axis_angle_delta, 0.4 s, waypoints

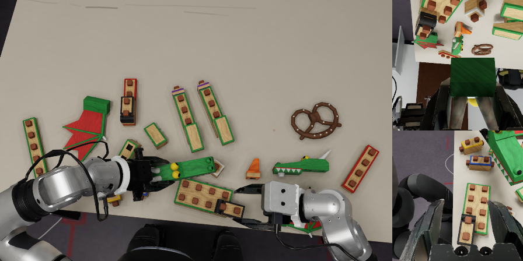R 184 -102 206, 2 84 -54, 100 -2 0, 45. L 236 38 187, 23 -70 -68, 95 31 0, 31. Camera 99 -30 919, 30 3 -95, 9 -100 0

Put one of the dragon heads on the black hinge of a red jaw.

right position: 0.0 -0.1 0.2; rotation: -0.83 -0.29 0.49 0.4; gripper: 4.6
left position: 6.9 4.8 -2.1; rotation: 0.02 0.07 1.00 28.8; gripper: 0.0
